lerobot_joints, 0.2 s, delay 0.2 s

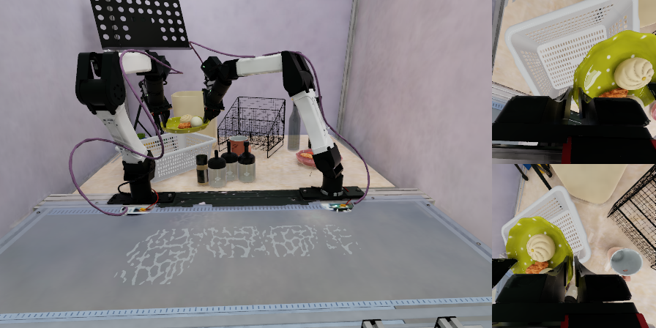R joints 54 116 110 -39 11 32, 330 120 192, 55 45 -70, 38 -88 -27, 9. L joints -12 63 64 -62 -15 -38, 239 281 190, 51 16 -84, 48 -87 13, 11. Camera -816 3 429, 93 -3 -36, -4 -100 -1
{"right_j1.pos": 53.8, "right_j2.pos": 115.6, "right_j3.pos": 110.2, "right_j4.pos": -39.3, "right_j5.pos": 11.0, "right_j6.pos": 32.2, "right_grip.pos": 11, "left_j1.pos": -11.6, "left_j2.pos": 62.7, "left_j3.pos": 64.3, "left_j4.pos": -62.0, "left_j5.pos": -15.3, "left_j6.pos": -38.4, "left_grip.pos": 13}

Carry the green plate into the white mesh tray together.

{"right_j1.pos": 55.6, "right_j2.pos": 124.3, "right_j3.pos": 125.1, "right_j4.pos": -45.3, "right_j5.pos": 10.2, "right_j6.pos": 27.9, "right_grip.pos": 0, "left_j1.pos": -1.7, "left_j2.pos": 60.6, "left_j3.pos": 63.3, "left_j4.pos": -59.0, "left_j5.pos": -10.2, "left_j6.pos": -29.9, "left_grip.pos": 0}
